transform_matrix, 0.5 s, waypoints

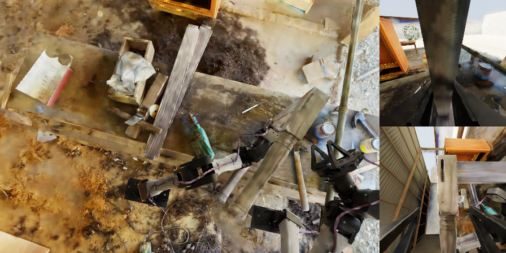R 278 -264 445, 81 58 -1, 1 -3 -100, 88. L 404 -201 169, 90 -43 -12, -43 -90 0, 27. Camera 97 123 1138, 22 5 -97, 21 -98 0
right matrix: 0.580 0.012 0.815 0.278 -0.814 -0.035 0.580 -0.264 0.035 -0.999 -0.010 0.445; gripper: 0.088
left matrix: 0.112 -0.430 0.896 0.404 -0.052 -0.903 -0.427 -0.201 0.992 0.002 -0.124 0.169; gripper: 0.027

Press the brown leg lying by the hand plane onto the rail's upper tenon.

right matrix: 0.579 0.017 0.815 0.278 -0.814 -0.039 0.580 -0.263 0.042 -0.999 -0.008 0.448; gripper: 0.089
left matrix: 0.103 -0.440 0.892 0.403 -0.047 -0.898 -0.438 -0.203 0.994 0.003 -0.113 0.175; gripper: 0.089
